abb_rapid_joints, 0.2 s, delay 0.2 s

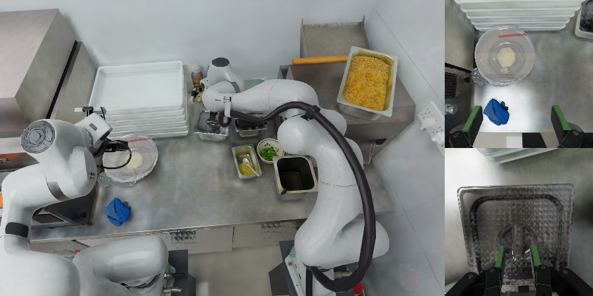R joints 3 45 29 -82 -17 126 -43, 665 25 129, 2 13 -99, 98 -19 0, 36. L joints 6 -62 7 -160 2 126 11, 345 376 395, 47 1 -89, 0 -100 -1, 91. Camera -123 23 1099, 53 -3 -85, -8 -100 -2
T_ROB_R: MoveAbsJ [3.3,45.2,29.1,-81.7,-17.0,126.0,-43.4], vmax, fine, tool0;
T_ROB_R: g_MoveTo 36.5;
T_ROB_L: MoveAbsJ [6.0,-62.2,7.1,-160.3,2.4,125.6,11.4], vmax, fine, tool0;
T_ROB_L: g_MoveTo 90.8;

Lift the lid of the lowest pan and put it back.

T_ROB_R: MoveAbsJ [3.4,45.1,29.1,-81.9,-17.1,126.5,-43.2], vmax, fine, tool0;
